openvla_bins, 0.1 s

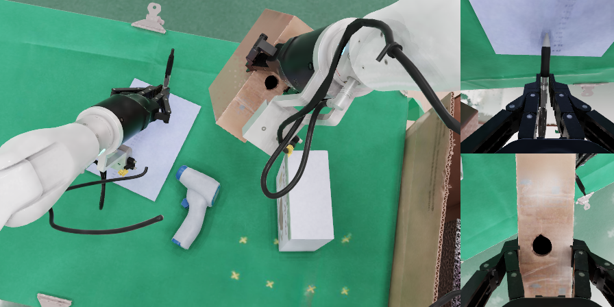R 52 -109 677, -26 -8 96, -80 -53 -26, 47. L -131 -118 917, 26 -36 90, -92 -38 12, 10. Camera 895, 0 -30 -95

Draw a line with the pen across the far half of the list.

127 130 127 134 131 101 2 134 131 127 128 128 128 0
